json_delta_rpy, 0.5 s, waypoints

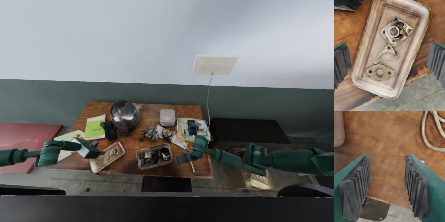R 261 -123 102, 19 4 -98, 28 -96 1, 31. L 303 461 154, 23 -13 -97, -52 -86 -1, 75. Base. Camera 61 -1 904, 61 0 -79, 0 -100 0

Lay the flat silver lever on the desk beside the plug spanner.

{"right": {"position": {"x": 31.1, "y": 115.8, "z": 18.8}, "rotation": {"roll": -1.4, "pitch": 6.0, "yaw": 7.6}}, "left": {"grip": 0.95}}
